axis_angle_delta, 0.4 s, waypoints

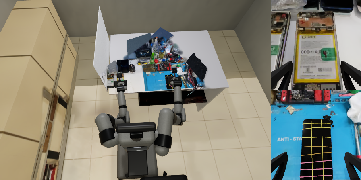R 564 -370 100, 64 -1 -76, -1 -100 0, 89. L 593 119 45, 70 3 -71, 5 -100 0, 75. Camera -158 4 1315, 46 -2 -89, -6 -100 -1

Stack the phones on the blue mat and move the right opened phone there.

right position: 0.0 0.0 0.0; gripper: 9.0
left position: -1.6 -16.0 1.2; rotation: 0.01 -0.02 -1.00 20.0; gripper: 3.4
